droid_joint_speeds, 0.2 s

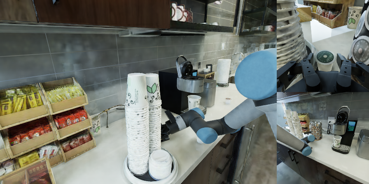R joints -201 -57 110 -155 -22 -77, 673 131 52, 40 84 -37, 90 -43 0, 52. Camera 164 510 516, 81 -51 -31, -55 -83 -6

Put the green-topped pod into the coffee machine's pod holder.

[0.02, 0.02, -0.01, -0.05, 0.00, 0.05, 0.39]
